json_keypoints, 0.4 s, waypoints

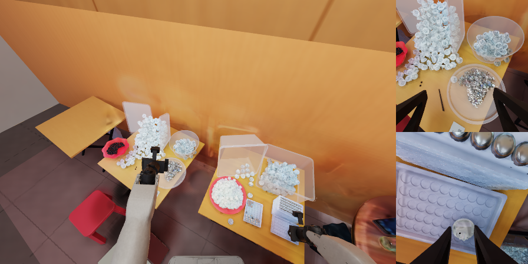R 273 -461 37, 17 -2 -99, -14 -99 0, 30. L 591 287 269, 77 7 -63, -1 -99 -13, 89. Base. Camera 158 59 1015, 66 0 -76, 0 -100 0
{"right": {"points": [253.2, -458.2, 155.5, 277.0, -435.7, 37.3, 269.8, -485.5, 37.1]}, "left": {"points": [498.0, 278.3, 345.0, 590.0, 232.9, 262.2, 591.3, 341.1, 276.3]}, "base": [0.0, 0.0, 0.000]}

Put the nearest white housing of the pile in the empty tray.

{"right": {"points": [253.6, -455.7, 174.0, 277.2, -432.2, 55.8, 269.6, -482.8, 55.4]}, "left": {"points": [498.1, 278.3, 345.1, 590.1, 232.9, 262.3, 591.4, 341.1, 276.4]}, "base": [-0.3, 0.0, 0.000]}
